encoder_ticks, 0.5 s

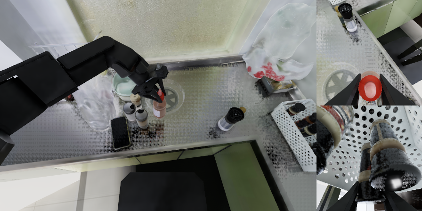R joints -9 69 37 -59 -90 -7 76, 325 -608 97, -29 18 -94, -50 -87 -1, 36. L joints 53 -25 -66 74 46 -72 -33, 491 16 219, -30 -64 -71, -91 42 0, 30. Torso joints 0. Base. Camera 218 25 639, 49 0 -87, 0 -100 0
1950,2832,2469,1380,1022,1969,2908,36,2655,1763,1292,2890,2568,1233,1672,30,0,0,0,2048

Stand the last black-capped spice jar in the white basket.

1950,2832,2470,1389,1026,1974,2907,0,2655,1763,1292,2890,2568,1233,1672,0,0,0,0,2048
